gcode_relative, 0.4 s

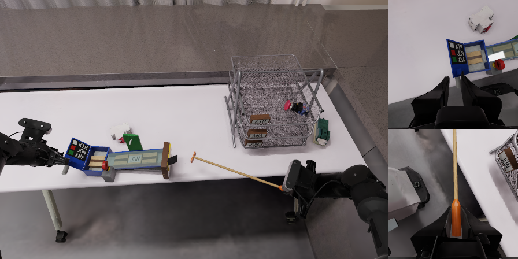R 240 -299 118, 30 34 -89, 89 -43 14, 16. L 357 399 156, 43 -2 -90, -25 -96 -10, 21. Camera 7 -2 773, 57 -4 -82, -4 -100 1

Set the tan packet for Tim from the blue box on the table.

T1 G91 G1 X0.0 Y0.0 Z0.0 A0.0 B0.0 C0.0 S0.0
T2 G91 G1 X29.9 Y-32.3 Z-16.0 A7.1 B8.8 C-36.1 S58.2
